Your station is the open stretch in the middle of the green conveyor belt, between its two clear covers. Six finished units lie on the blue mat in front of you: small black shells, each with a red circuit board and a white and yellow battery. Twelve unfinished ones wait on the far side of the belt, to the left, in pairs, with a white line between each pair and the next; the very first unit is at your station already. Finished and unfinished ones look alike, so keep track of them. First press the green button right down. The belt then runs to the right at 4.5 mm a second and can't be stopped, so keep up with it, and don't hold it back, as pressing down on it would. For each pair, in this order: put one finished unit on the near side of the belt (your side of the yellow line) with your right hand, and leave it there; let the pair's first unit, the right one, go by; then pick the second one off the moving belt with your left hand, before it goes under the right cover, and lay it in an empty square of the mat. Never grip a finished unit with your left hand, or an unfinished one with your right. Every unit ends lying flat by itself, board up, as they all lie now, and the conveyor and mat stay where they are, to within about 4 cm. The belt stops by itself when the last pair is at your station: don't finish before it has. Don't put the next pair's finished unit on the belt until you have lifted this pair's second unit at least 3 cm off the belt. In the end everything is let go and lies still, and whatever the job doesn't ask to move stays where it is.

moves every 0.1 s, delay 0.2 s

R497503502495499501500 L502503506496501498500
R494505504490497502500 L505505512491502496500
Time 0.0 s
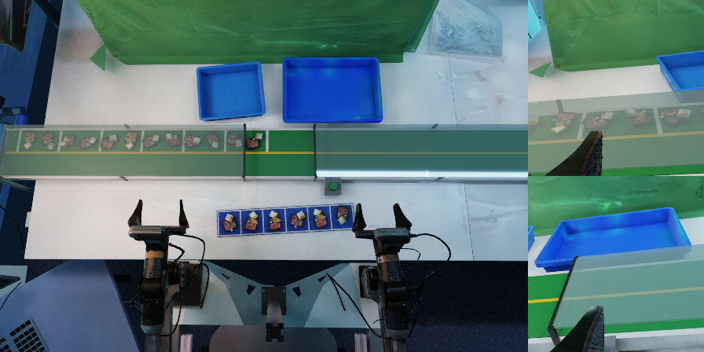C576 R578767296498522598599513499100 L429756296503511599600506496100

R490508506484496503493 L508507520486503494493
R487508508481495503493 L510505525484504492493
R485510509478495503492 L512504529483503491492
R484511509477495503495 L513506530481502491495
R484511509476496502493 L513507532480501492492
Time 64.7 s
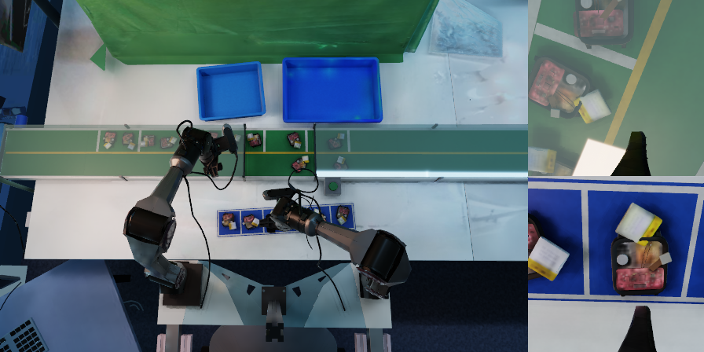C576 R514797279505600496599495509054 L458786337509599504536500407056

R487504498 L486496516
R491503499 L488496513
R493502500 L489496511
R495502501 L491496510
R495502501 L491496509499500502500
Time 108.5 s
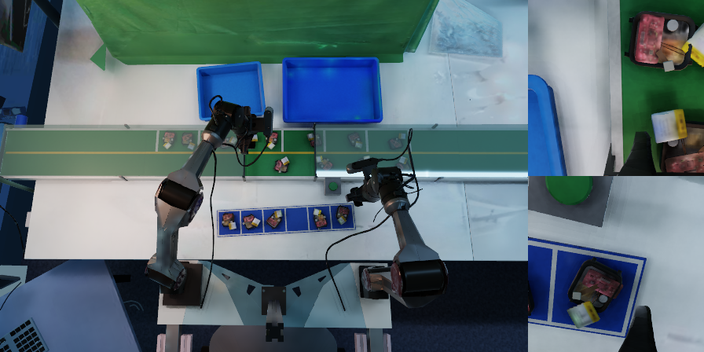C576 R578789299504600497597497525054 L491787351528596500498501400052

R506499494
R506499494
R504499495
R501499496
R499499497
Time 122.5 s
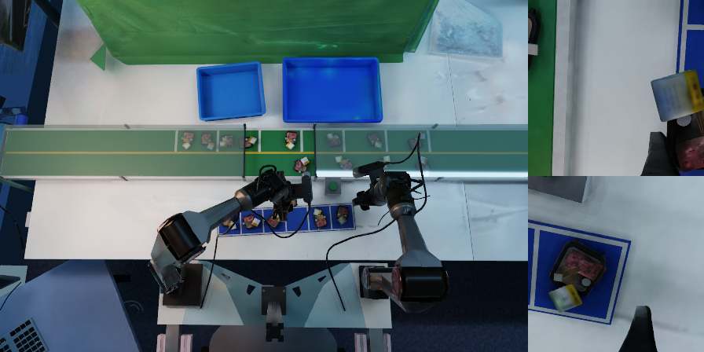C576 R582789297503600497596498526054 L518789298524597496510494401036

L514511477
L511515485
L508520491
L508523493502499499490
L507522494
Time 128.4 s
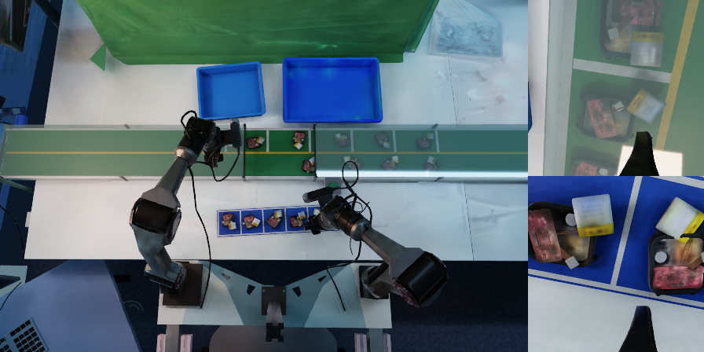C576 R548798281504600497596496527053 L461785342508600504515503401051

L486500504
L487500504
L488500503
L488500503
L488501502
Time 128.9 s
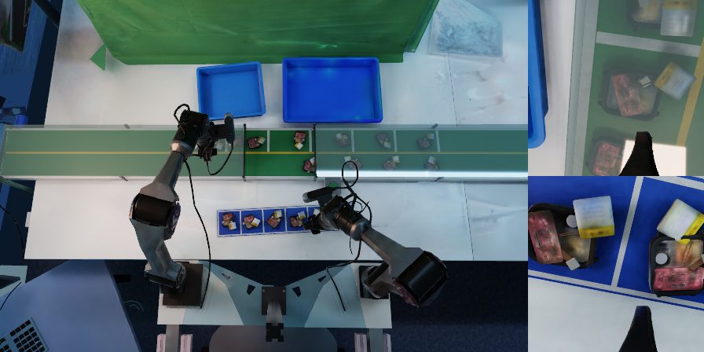C576 R547798281504600497596497527053 L457785346508600504515502401051

L489501501
L492501499
L494500498
L495500497
L495500497
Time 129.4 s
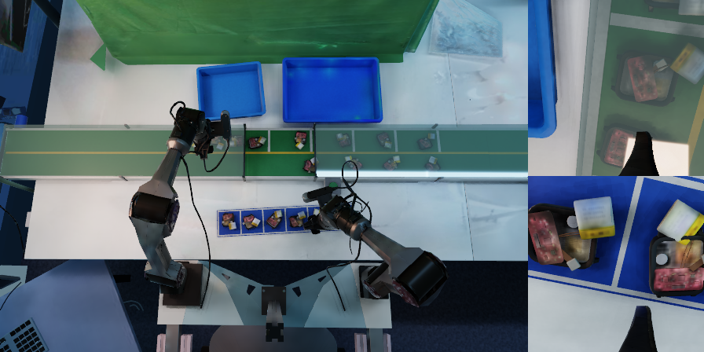C576 R547798281504600497596497527053 L455786347507600503514502401051

L495500497
L496500497
L497500497
L498500498
hold
hold
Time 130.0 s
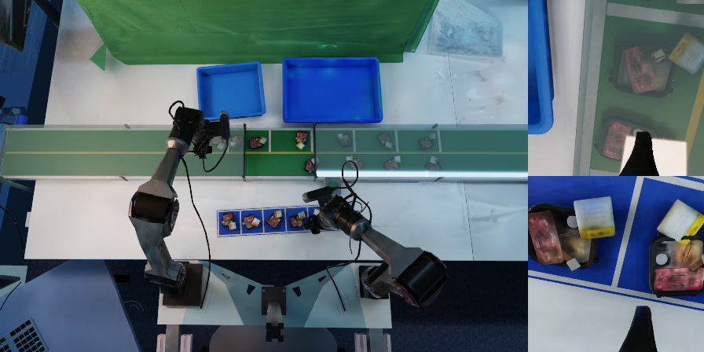C576 R547798281504600497596497527053 L454786347507600502514501401051

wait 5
R498510504
R496520508
R496525507
R499524503
R502519499
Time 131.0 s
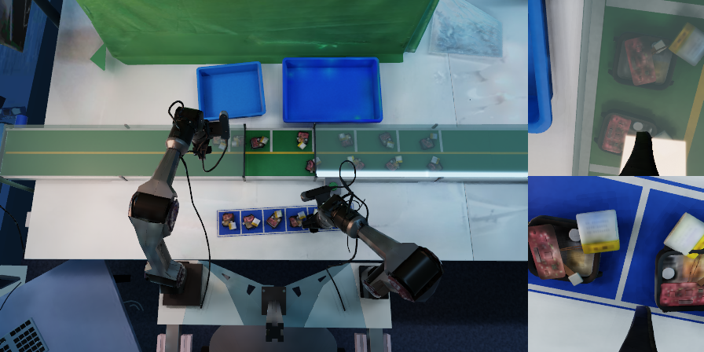C576 R545803284504600498596497527053 L454786347507600502514501401051

R504514498
R504510498
R505508497
R505505497
R505504496
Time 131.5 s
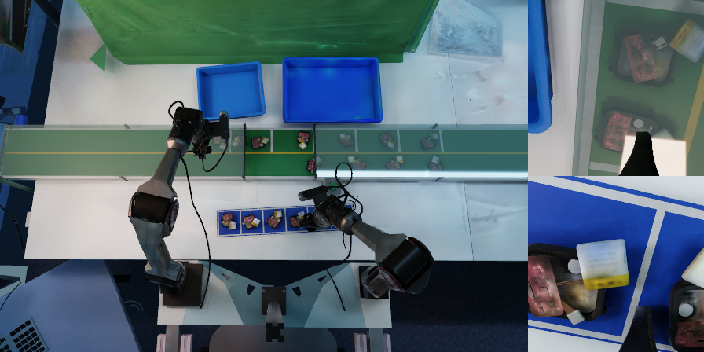C576 R545807284503600498596497527053 L454786347507600502514501401051

R505503496
R505503497
R505503497499500499460
R504502497499500499460
R503501498499500500470
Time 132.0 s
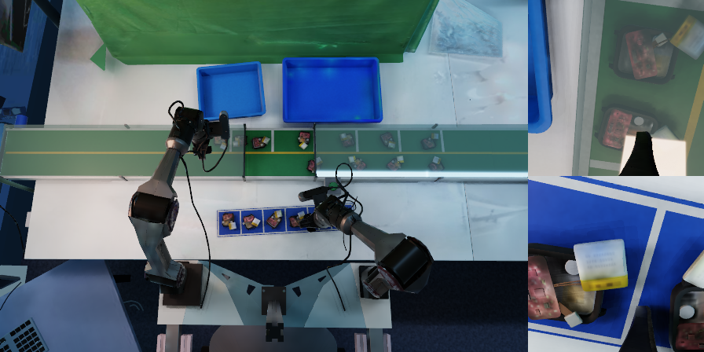C576 R545808284504600498596497527039 L454786347507600502514501401051

R502501499499500500473
R502501499499500500473
R502501499500500500473
R502491499
R502481499
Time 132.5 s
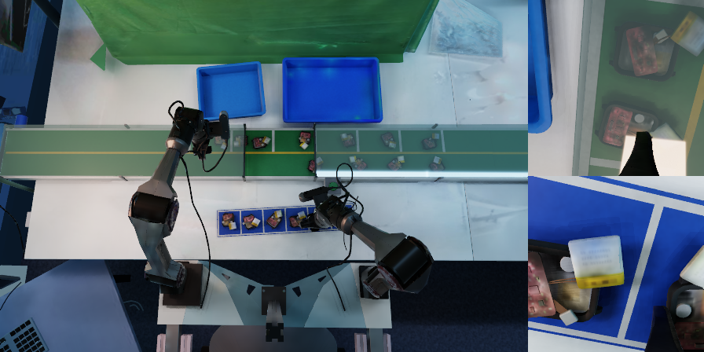C576 R546808284504600498596497527036 L454786347507600502514501401051

R501475499
R499471500
R497477502
R497485503
R497491503
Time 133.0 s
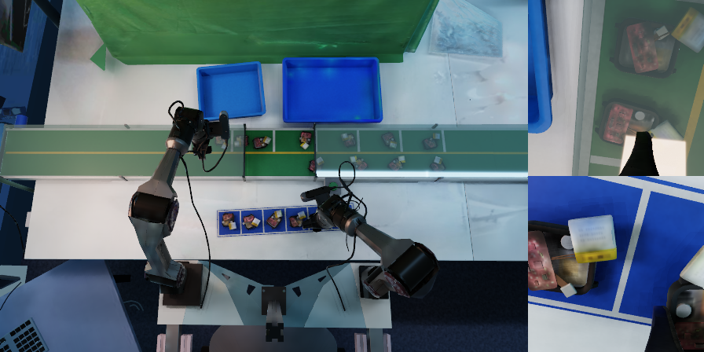C576 R547802283504600497596497527036 L454786347507600502514501401051

R497492503
R496492503
R496492503
R497494503
R498496502
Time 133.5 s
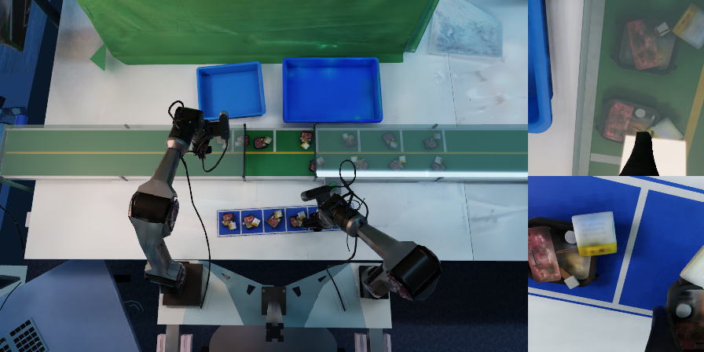C576 R547801283504600497596497527036 L454786347507600502514501401051

R499498501
hold
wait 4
R493490508500497500490
R487480517500494500490
R481476525501491500490
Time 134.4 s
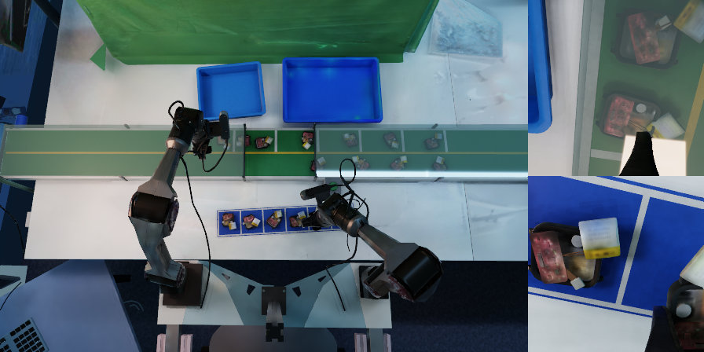C576 R546799284503600498596497527036 L454786347507600502514501401051

R479479528500489499490
R479483528499489499490
R486491519499492499490
R485498521499491499490
R482503526500490499490
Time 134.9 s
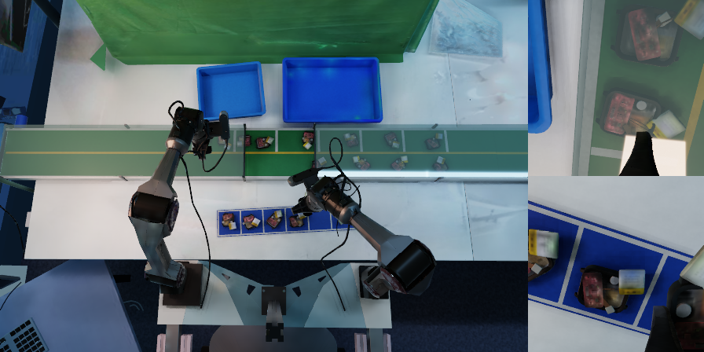C576 R536788297502600502592498540036 L454786347507600502514501401051

R477504532501488500490
R482504525500491500490
R482505526500491500490
R480505528501490500490
R476505533501488500490
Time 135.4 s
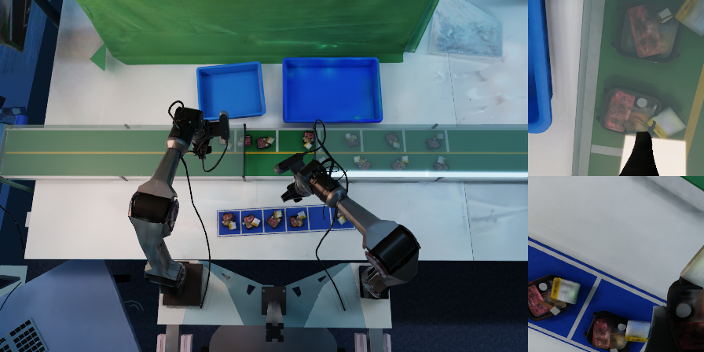C576 R529788307501600504586498551036 L454786347507600502514501401051

R482505525501491500490
R482506525501491499490
R480506527501490499490
R477505532501488500490
R483505525501490500490
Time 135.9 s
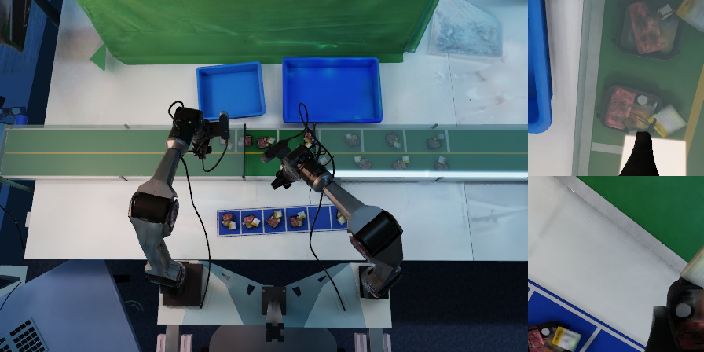C576 R519789322499600507577496563036 L454786347507600502514501401051

R488513519499492499490
R490519514498494498490
R491523512497495498490
R494519509498497498490
R497517505498498498490
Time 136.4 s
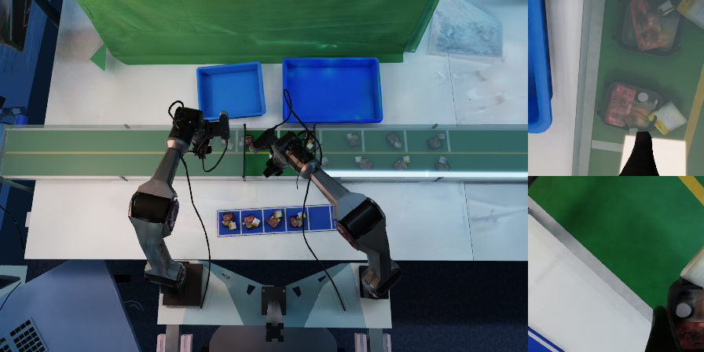C576 R514793330499600508571495571036 L454786347507600502514501401051

R499516502
R500516501498499499490
R500515500498499499490
R501515500
R501516500498500499490
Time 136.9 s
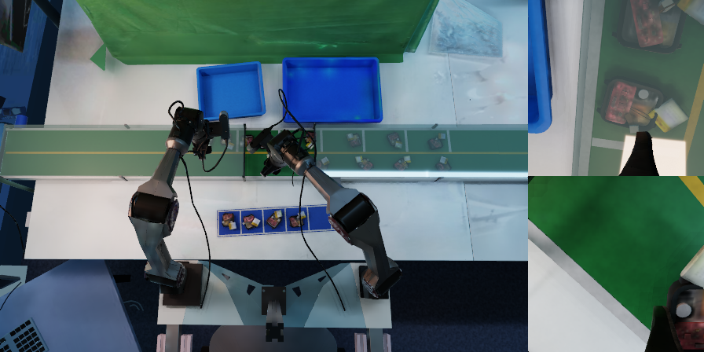C576 R514796330501600506570496571036 L454786347507600502514501401051

R501515501
R501514501
R501511500498500499522
R501509501499500500522
R502508500499500500518
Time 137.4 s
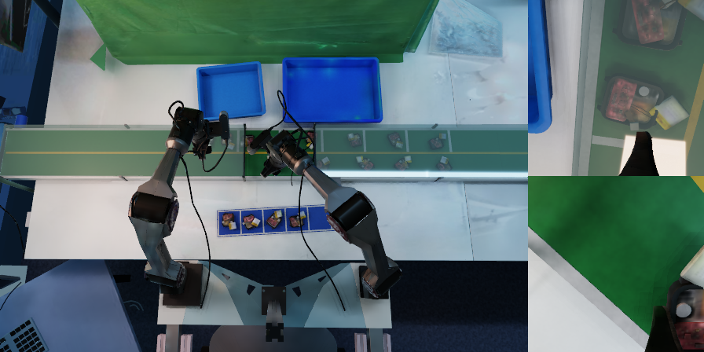C576 R514799330502600504570496571047 L454786347507600502514501401051

R502507501
R502507500
R501507500
R501507500
R501507500
R501507500
R501507500
R500506499
